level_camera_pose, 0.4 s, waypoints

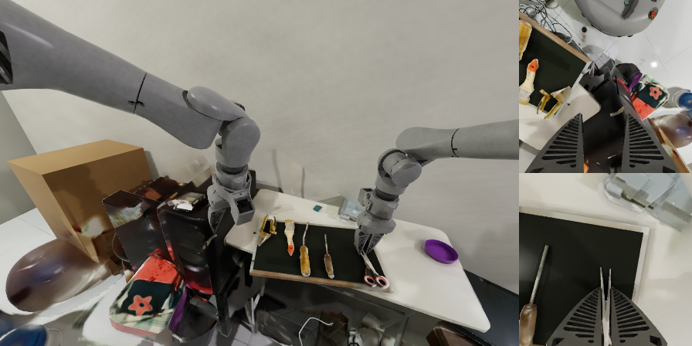R 357 582 497, 0 100 5, 100 0 3, 14. L -92 433 463, -15 95 28, -89 -1 -45, 72. Base. Camera 616, 0 49 87, 100 -1 0
R589646374500600505600500503014 L477608366485595528411499455072 B500500500

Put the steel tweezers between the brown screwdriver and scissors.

R590646374499600504600500502000 L477608366485595528411499455075 B500500499
